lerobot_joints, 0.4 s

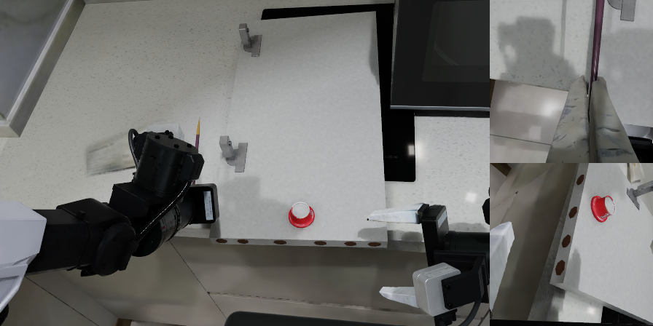R joints 34 122 -25 -68 42 -71, 256 -13 87, 15 92 -36, 67 17 72, 100. L joints -24 97 -36 -8 15 -24, 321 252 111, 67 4 -74, 8 -100 1, 4. Camera -13 12 696, 54 24 -81, 14 -97 -19
{"right_j1.pos": 34.2, "right_j2.pos": 122.0, "right_j3.pos": -24.7, "right_j4.pos": -67.7, "right_j5.pos": 42.4, "right_j6.pos": -70.7, "right_grip.pos": 99, "left_j1.pos": -23.5, "left_j2.pos": 96.7, "left_j3.pos": -35.7, "left_j4.pos": -8.4, "left_j5.pos": 15.0, "left_j6.pos": -24.4, "left_grip.pos": 4}

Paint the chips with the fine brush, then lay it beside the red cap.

{"right_j1.pos": 29.0, "right_j2.pos": 123.4, "right_j3.pos": -23.1, "right_j4.pos": -67.2, "right_j5.pos": 51.4, "right_j6.pos": -83.7, "right_grip.pos": 100, "left_j1.pos": -34.8, "left_j2.pos": 94.6, "left_j3.pos": -34.8, "left_j4.pos": -5.9, "left_j5.pos": 20.2, "left_j6.pos": -30.7, "left_grip.pos": 0}
